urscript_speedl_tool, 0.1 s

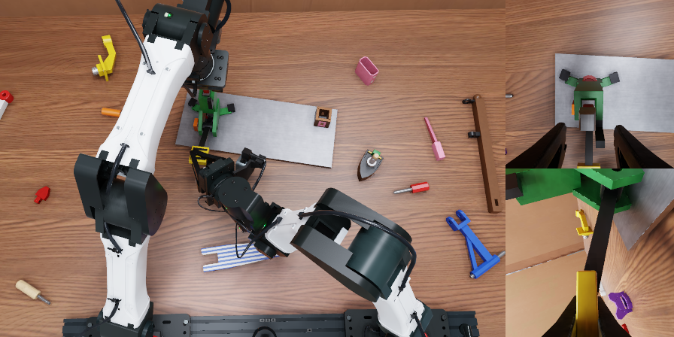R -113 829 311, -62 23 75, -4 95 -32, 11. L -91 739 437, 3 97 25, 99 0 -11, 35. Camera 912, 0 95 33, 100 0 0

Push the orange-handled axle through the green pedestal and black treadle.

speedl(in_tool([0.000, 0.000, 0.000, 0.00, 0.00, 0.00]), a=5) # right
rq_move(255) # right
speedl(in_tool([0.000, 0.002, 0.036, 0.00, 0.00, 0.00]), a=5) # left
rq_move(157) # left
